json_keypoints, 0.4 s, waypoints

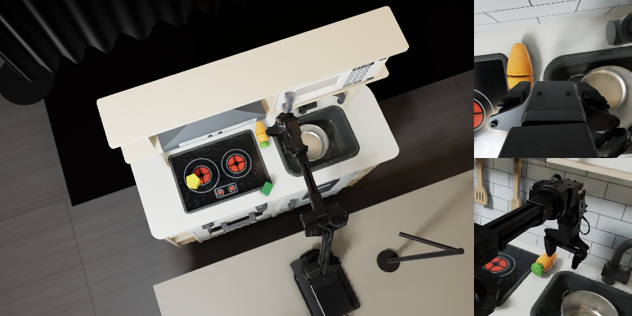R 409 -53 130, 23 -2 -97, -20 -98 -3, 51. Camera 65 238 1425, 24 -10 -97, -41 -91 0
{"arm": {"points": [382.1, -50.8, 246.6, 416.6, -18.4, 130.8, 402.4, -87.9, 128.9]}}

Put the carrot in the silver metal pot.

{"arm": {"points": [398.9, -19.3, 251.3, 428.3, 11.4, 133.5, 413.7, -58.7, 133.4]}}
